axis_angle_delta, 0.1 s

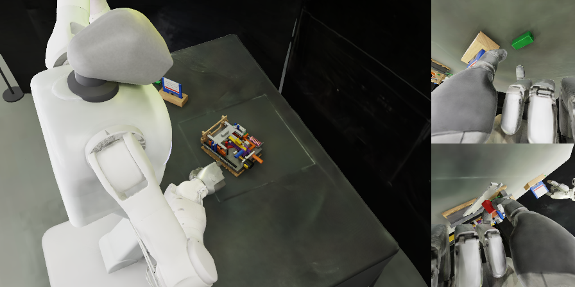R 286 -78 58, 23 63 -74, -95 31 -3, 9, tips -44 -87 193, -42 -101 193, -27 -77 97, -8 -80 92, 11 -86 81. L 307 440 55, 15 -11 -98, 84 54 6, 30, tips -49 74 196, -49 113 195, -27 78 98, -5 79 94, 13 85 84. Camera -59 -776 1223, 29 53 -80, 89 -46 1

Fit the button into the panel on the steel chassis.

right position: 0.0 0.0 0.0; gripper: 0.0; thumb: 0.0 0.1 0.0; index: 0.0 -0.1 0.0; ring: 0.0 0.0 0.0
left position: 0.2 -0.2 -2.2; rotation: 0.08 -0.07 -0.99 0.5; gripper: 2.8; thumb: 0.0 0.1 0.0; index: 0.0 -0.1 0.0
